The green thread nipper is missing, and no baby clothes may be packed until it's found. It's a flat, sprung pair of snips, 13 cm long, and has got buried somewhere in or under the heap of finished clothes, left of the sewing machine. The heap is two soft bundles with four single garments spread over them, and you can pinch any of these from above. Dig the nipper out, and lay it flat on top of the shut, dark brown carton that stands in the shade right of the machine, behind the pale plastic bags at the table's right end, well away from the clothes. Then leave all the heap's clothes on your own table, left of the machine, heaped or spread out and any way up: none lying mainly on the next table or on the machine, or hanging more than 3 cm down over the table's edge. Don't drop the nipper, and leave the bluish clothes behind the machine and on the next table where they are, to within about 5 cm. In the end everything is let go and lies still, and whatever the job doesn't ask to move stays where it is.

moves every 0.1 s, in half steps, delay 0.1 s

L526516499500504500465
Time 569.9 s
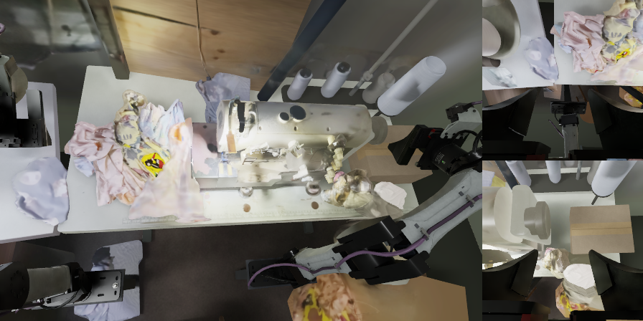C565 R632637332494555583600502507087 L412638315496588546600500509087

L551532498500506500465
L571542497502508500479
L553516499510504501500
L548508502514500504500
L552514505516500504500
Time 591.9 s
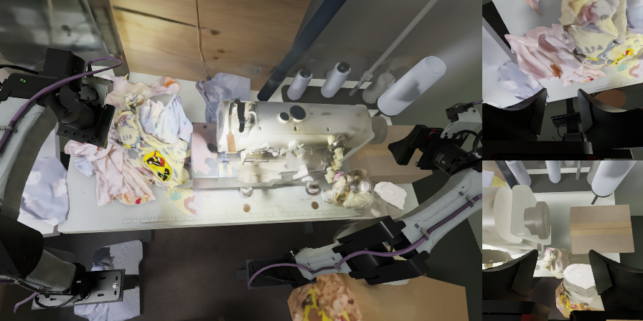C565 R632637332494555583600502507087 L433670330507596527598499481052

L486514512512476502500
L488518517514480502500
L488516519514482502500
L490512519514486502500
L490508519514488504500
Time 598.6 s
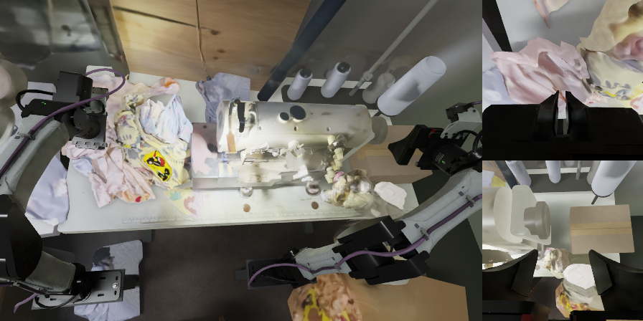C565 R632637332494555583600502507087 L431686336500593537600499500010

L495444520508500501492
L492406529512500500492
L489376537518500500492
L490372531516502500492
L492382519512504502492
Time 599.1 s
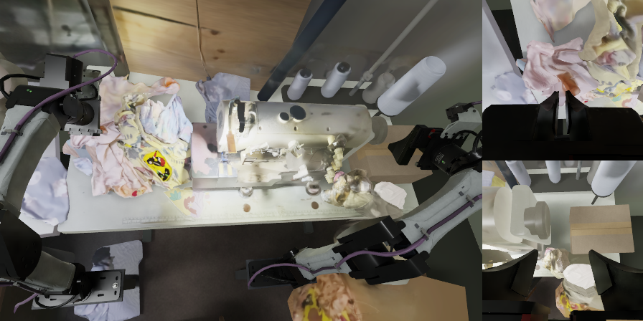C565 R632637332494555583600502507087 L430672343500589546600499502010

L494386517508504501492
L494394517506504501492
L492402517504504501492
L492408513502504500492
L496446501
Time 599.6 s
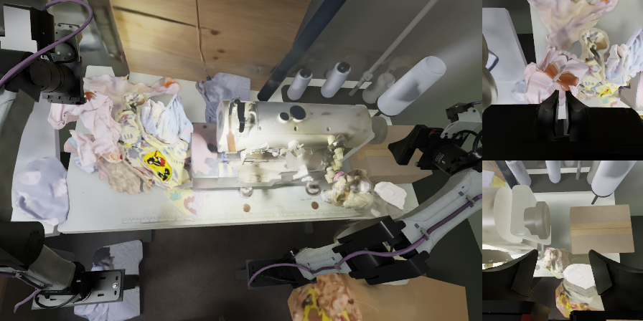C565 R632637332494555583600502507087 L427643351498580560600500502010

L501482492492504499492
L504516482486504498492
L505518489488504498492
L504514497492506499492
L506512501492506499492
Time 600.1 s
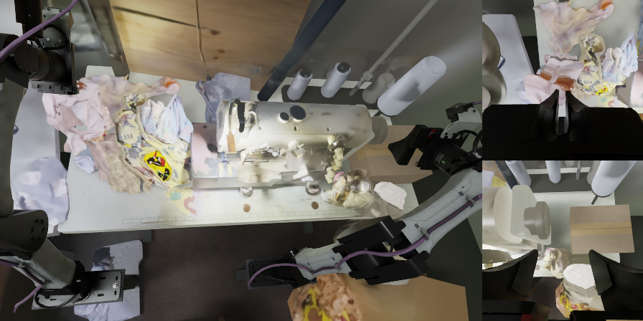C565 R632637332494555583600502507087 L426639350498581559600501502010

L506510503494504497492
L506504503
L504496499
L504492499
L502492500
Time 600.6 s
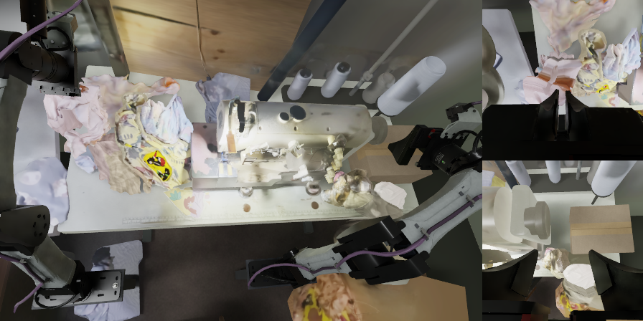C565 R632637332494555583600502507087 L427642350500583556600500501010

L502494500
L500496500
hold
hold
hold
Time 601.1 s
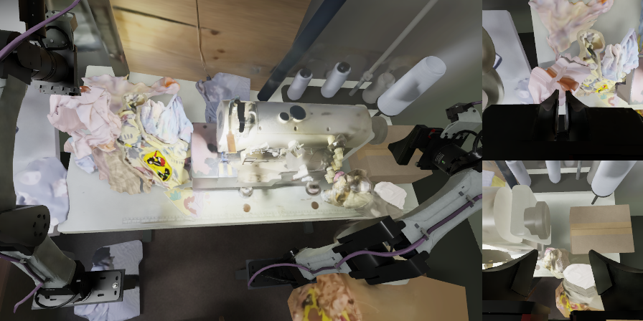C565 R632637332494555583600502507087 L427641350500583556600499500010

hold
hold
hold
hold
hold
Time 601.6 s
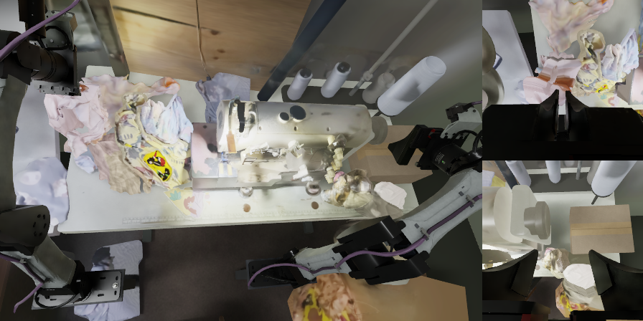C565 R632637332494555583600502507087 L427641350500583556600499500010

hold
hold
hold
hold
hold
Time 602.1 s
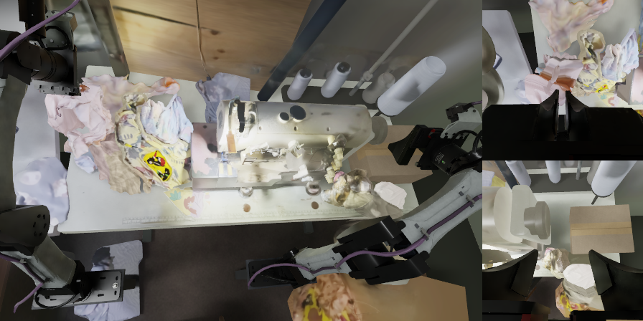C565 R632637332494555583600502507087 L427641350500583556600499500010

hold
hold
hold
hold
hold
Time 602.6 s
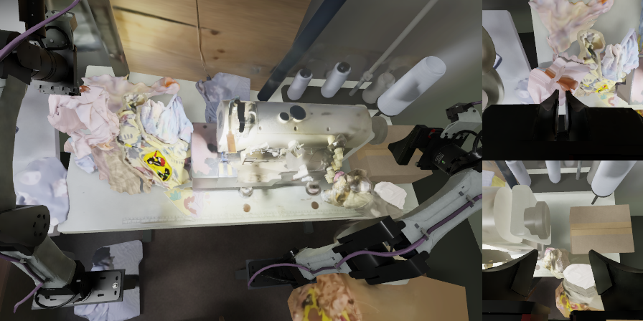C565 R632637332494555583600502507087 L427641350500583556600499500010

hold
hold
hold
hold
hold
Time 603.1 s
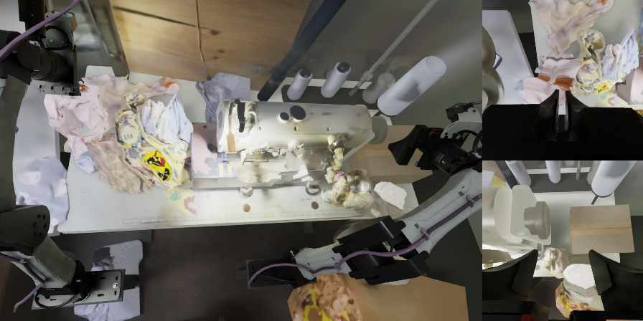C565 R632637332494555583600502507087 L427641350500583556600499500010

hold
hold
hold
hold
hold
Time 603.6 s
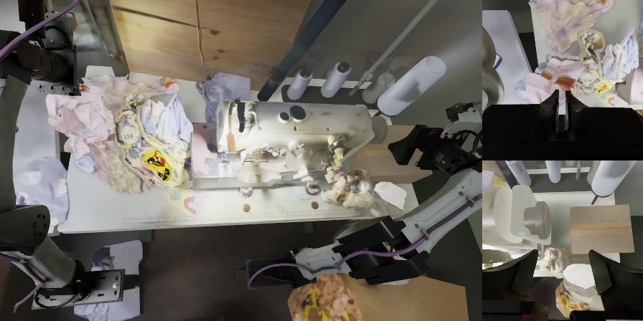C565 R632637332494555583600502507087 L427641350500583556600499500010

hold
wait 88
L498504530506500501492
L496508560512500502492
L493512588516500502492
L494516578510500501492
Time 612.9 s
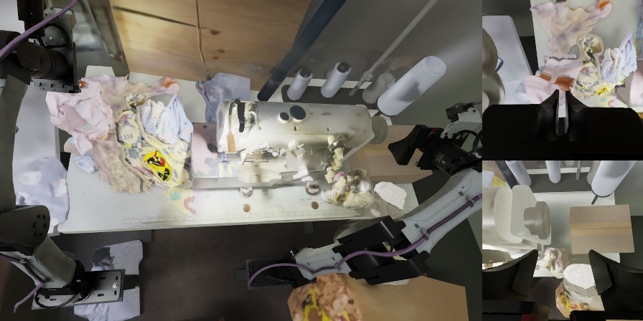C565 R632637332494555583600502507087 L427640353500580560600499500009

L493522588510502501492
L492520592512502502492
L491518604518502502492
L491532606516502502492
L491546604512502502492
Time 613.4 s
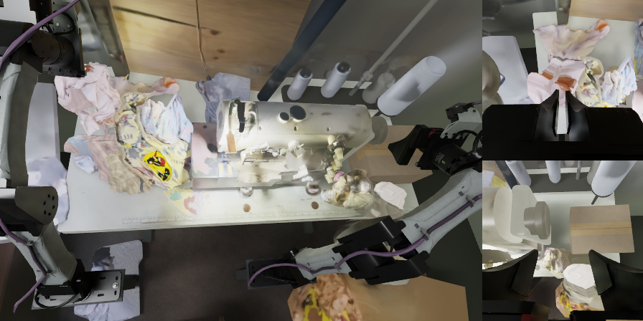C565 R632637332494555583600502507087 L426643367500576565600500501009

L492546592510502501492
L494558580506502501492
L495570568
L496572560502502500492
L495596552494502501492
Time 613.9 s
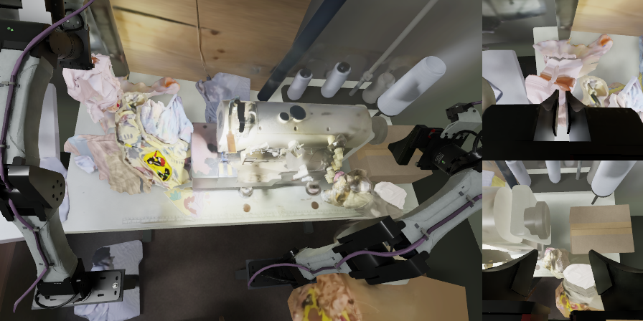C565 R632637332494555583600502507087 L424651379499573568600500501009

L496608548490502501492
L497616542488502500492
L497620540488502500492
L497620540488502500492
L499608538490502501492
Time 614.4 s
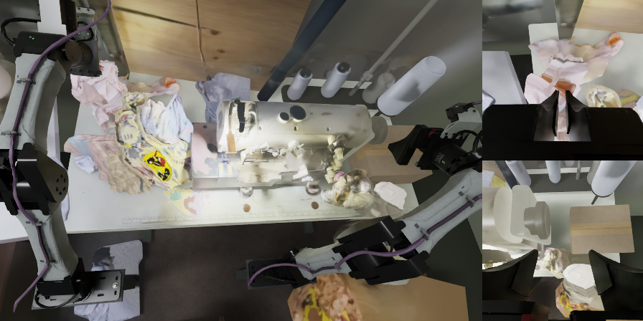C565 R632637332494555583600502507087 L423664385499575566600501501009

L503628539486502500492
L506646535482504498492
L506658533478502497492
L508662531478502497492
L511630524482502496492
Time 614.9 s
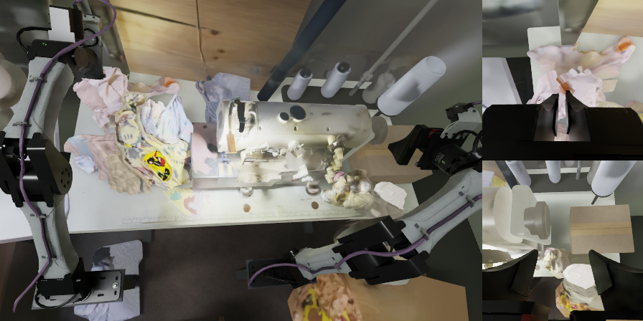C565 R632637332494555583600502507087 L422677391498576565600502501009

L510584517490502497492
L511554509492502497531
L511554507492502497531
L511554507492502497525
L511552505492502497500
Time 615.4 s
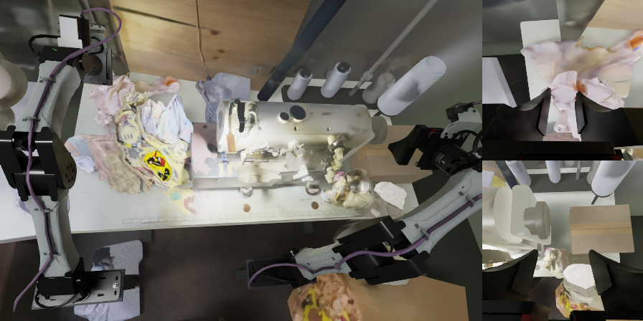C565 R632637332494555583600502507087 L422685393498578563600502501039

L510544503492502497500
L506530497492502497500
L503522492492500499500
L503512492494500499500
L501508492494500501500
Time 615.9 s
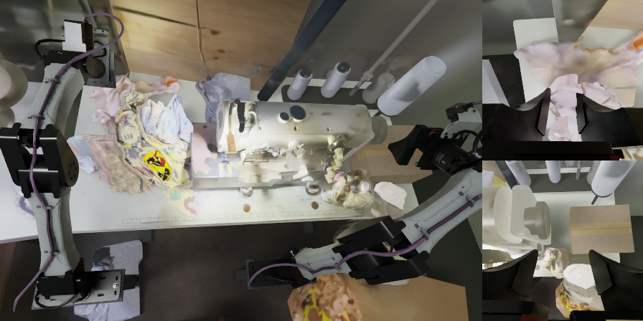C565 R632637332494555583600502507087 L423690394500578562600500500039

L500472470
L499434445
L501398426
L507366410496502501500
L507376432502502502513
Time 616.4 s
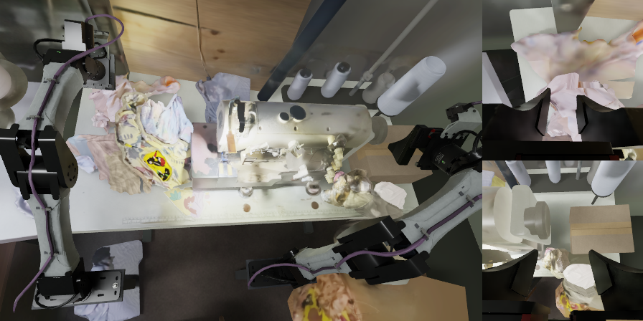C565 R632637332494555583600502507087 L423687389500582558600500500039

L520370436506504503513
L535372432504508502508
L561368421502512502500
L550378440506510503500
L558370439508510503500
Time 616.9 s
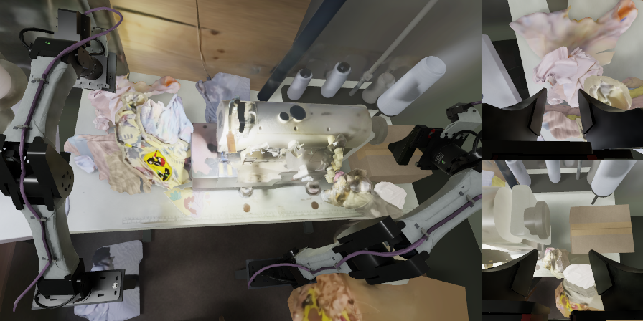C565 R632637332494555583600502507087 L429674378502585552600499496052

L554380438506508503500
L559390431504508502500
L557398431504506502500
L558410427502504502500
L558418427502502502500
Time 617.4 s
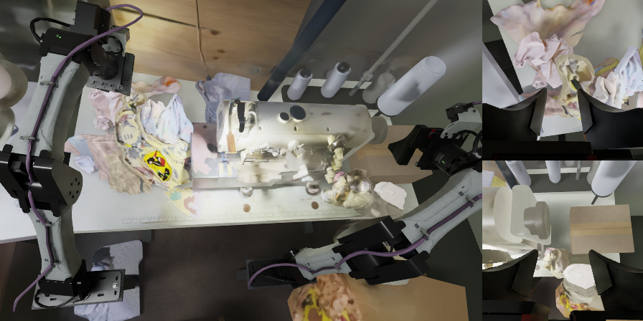C565 R632637332494555583600502507087 L443664370507587548599499488052

L551426432502502502500
L553436432502502502500
L555444434504500502500
L555450434504498502500
L556468437501498504500
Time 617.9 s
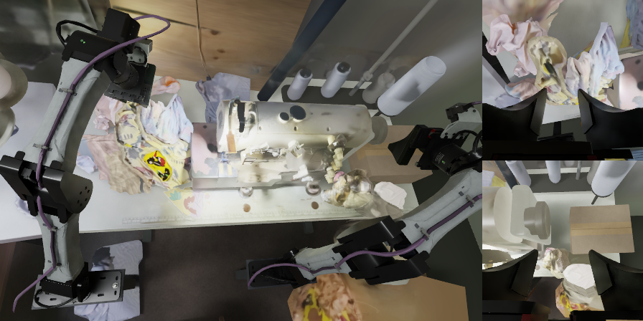C565 R632637332494555583600502507087 L456662360508591541598499482052

L549484446499498504500
L536490456
L515492478504494502500
L501486496510494499500
L496480512516494498500
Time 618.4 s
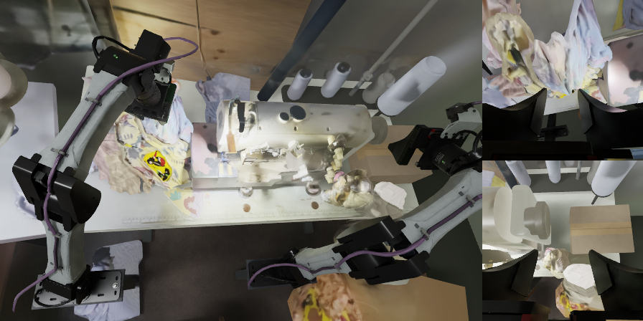C565 R632637332494555583600502507087 L467668352507594533598500480052

L496484514516496498500
L498476516518496498500
L498472518518496498500
L497472520520496499500
L495476520518496498500
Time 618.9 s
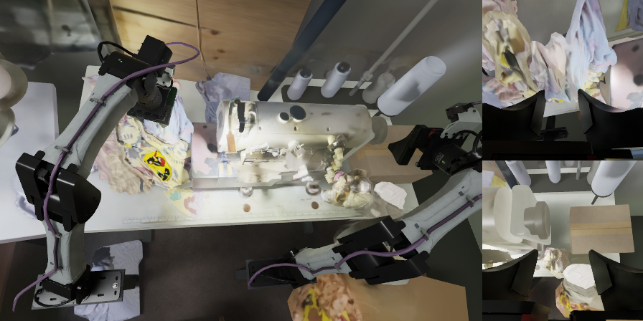C565 R632637332494555583600502507087 L467672352506594532598500481052

L497480520518496498500
L499476520519498496500
L500472518519498496500
L500472518517498496500
L502472516517498496500
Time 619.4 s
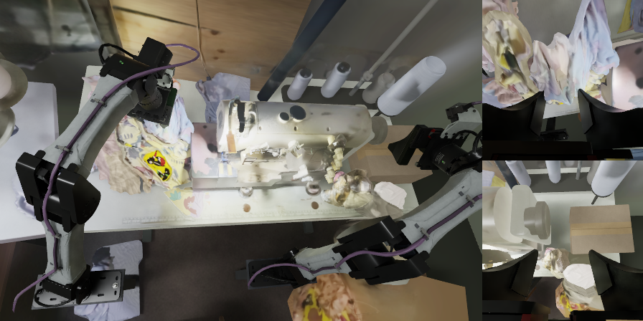C565 R632637332494555583600502507087 L467673353505594533598501481052

L502472516517498496500
L502472516517498496500
L500472516516498498500
L500474514512498498500
L499478508510498499500
